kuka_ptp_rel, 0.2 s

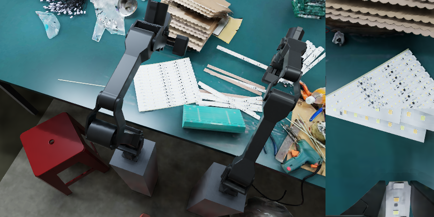R joints -7 139 119 -49 1 93, 550 -266 43, 35 -7 -94, -92 18 -35, 13. L joints -1 71 73 -45 -1 0, 353 183 272, 73 -1 -69, -2 -100 -1, 86. Camera -201 -2 888, 43 15 -89, 33 -94 0

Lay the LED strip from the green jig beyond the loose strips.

R: PTP_REL {A1 0.30, A2 3.50, A3 3.38, A4 -0.72, A5 0.86, A6 0.76}
R: GRIP(0.0)
